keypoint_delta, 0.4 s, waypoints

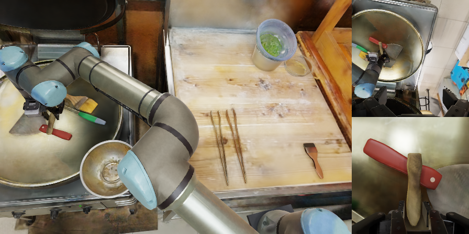R -385 818 429, 0 100 -3, -98 -1 -17, 31. L -530 337 182, -12 87 48, -97 0 -24, 87. Camera 830, 10 87 49, 99 -12 0

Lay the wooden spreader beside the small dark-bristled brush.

R500498500470500494531500505
